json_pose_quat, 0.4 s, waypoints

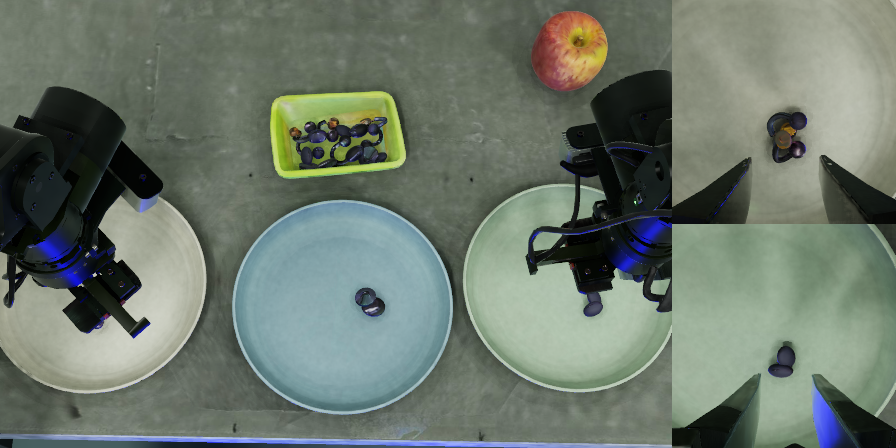R 274 -230 65, -1 -1 -100, 21 -98 0, 25. L 248 217 67, -2 0 -100, -70 -72 1, 33. Camera 26 6 866, 34 0 -94, 3 -100 1
{"right": {"position": [0.274, -0.230, 0.065], "rotation": [0.003, 0.994, 0.105, -0.007], "gripper": 0.025}, "left": {"position": [0.248, 0.217, 0.067], "rotation": [0.003, 0.927, -0.375, -0.009], "gripper": 0.033}}

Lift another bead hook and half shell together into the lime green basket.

{"right": {"position": [0.270, -0.233, 0.067], "rotation": [0.002, 0.994, 0.107, -0.007], "gripper": 0.024}, "left": {"position": [0.250, 0.214, 0.068], "rotation": [0.002, 0.928, -0.373, -0.008]}}
